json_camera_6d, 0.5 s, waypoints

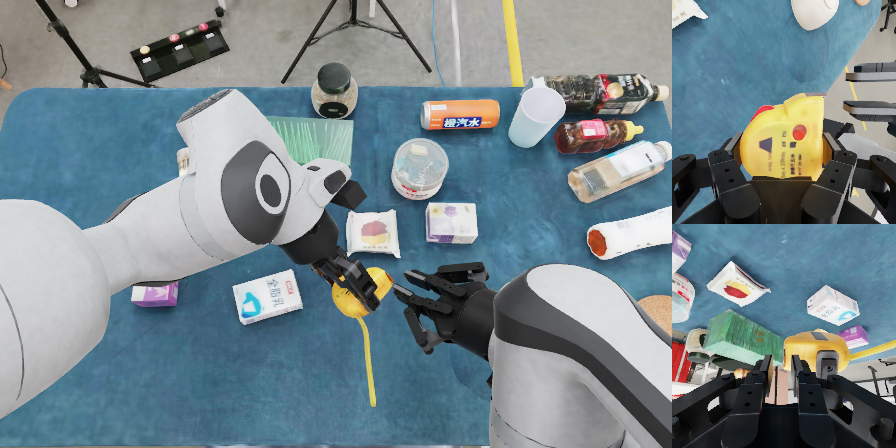R 101 84 626, -57 -23 79, -65 71 -27, 18. L 27 98 667, 49 67 55, 57 23 -79, 66. Camera 839, -1 -37 -93
{"right": {"position": [0.101, 0.084, 0.626], "rotation": [0.496, 0.669, 0.554, -0.652, 0.708, -0.270], "gripper": 0.018}, "left": {"position": [0.027, 0.098, 0.667], "rotation": [0.658, -0.702, 0.271, 0.567, 0.226, -0.792], "gripper": 0.066}}

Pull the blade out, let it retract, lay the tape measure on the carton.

{"right": {"position": [0.085, 0.079, 0.644], "rotation": [0.494, 0.673, 0.551, -0.657, 0.704, -0.270], "gripper": 0.017}, "left": {"position": [0.026, 0.098, 0.668], "rotation": [0.658, -0.702, 0.271, 0.567, 0.226, -0.792], "gripper": 0.026}}
